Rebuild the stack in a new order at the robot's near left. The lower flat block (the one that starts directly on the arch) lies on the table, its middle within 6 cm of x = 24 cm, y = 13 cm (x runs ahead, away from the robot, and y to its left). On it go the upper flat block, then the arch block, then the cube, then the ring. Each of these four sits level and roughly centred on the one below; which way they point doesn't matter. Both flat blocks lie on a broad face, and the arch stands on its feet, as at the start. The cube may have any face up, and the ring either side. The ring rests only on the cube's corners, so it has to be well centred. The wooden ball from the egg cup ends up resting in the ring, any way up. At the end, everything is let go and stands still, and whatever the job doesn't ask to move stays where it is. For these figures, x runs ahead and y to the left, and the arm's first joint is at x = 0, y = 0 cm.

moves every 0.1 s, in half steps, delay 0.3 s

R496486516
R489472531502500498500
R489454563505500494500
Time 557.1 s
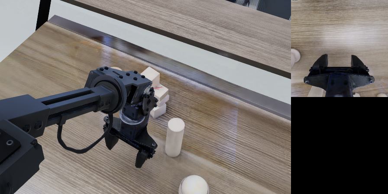C552 R492635321488599492416495554052

R485444585505500492500
R499438602507498491500
R509446606505498492500
R531458604505500490500
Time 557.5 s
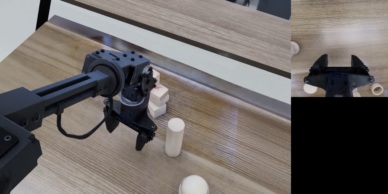C552 R492626331492600496417495556052

R543470601505500490500
R547504582503500492500
R546530561501502494500
R523544527
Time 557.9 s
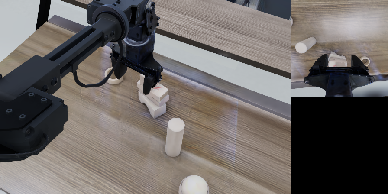C552 R499615352498600502417497555052

R506544503
R501526494
R499512494
R498504496
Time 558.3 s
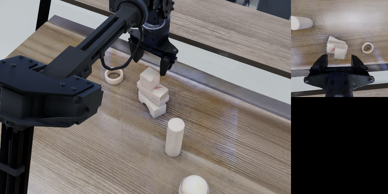C552 R504620360501600504417498555052

R498504496
hold
hold
hold
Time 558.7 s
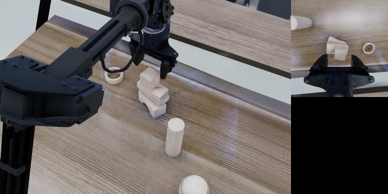C552 R504622360501600503417499555052

hold
R494516503500508500500
R489530505500516500500
R488536503498516502500
R488532503498512502500
R490526503498506500500
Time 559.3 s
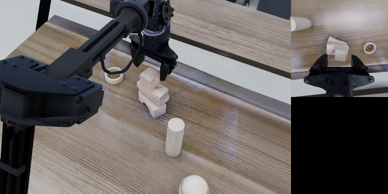C552 R504624360501600503421499561052

R492522503
R492512503
R492506503
R494502503
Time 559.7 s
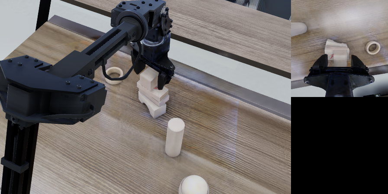C552 R503629360501600502424499565052

R494502503
R494502503
R494502503
R496500504
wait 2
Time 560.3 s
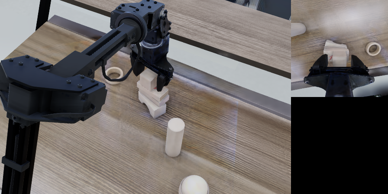C552 R503630360501600502424499565052

hold
hold
R500500500500500500464
R500500500500500500464
R500500500500500500477
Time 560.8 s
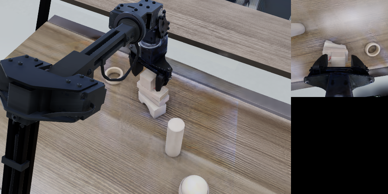C552 R502630360501600501424500565052

R500500500500500500489
R500502500500500500489
R500500500500500500489
R500470502
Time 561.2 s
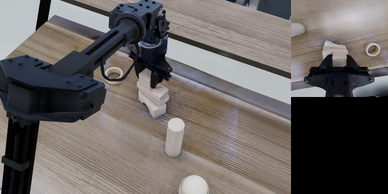C552 R502630360501600501424500565028

R500444504
R458436477502488500490
R417442449504476498490
R400498439504470498490
R403550447504472498490
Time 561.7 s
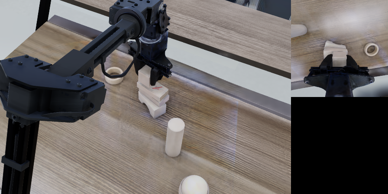C552 R501626358499600499424500565028

R434586459500480500490
R461596474498486502490
R483578488500494502490
R491562489
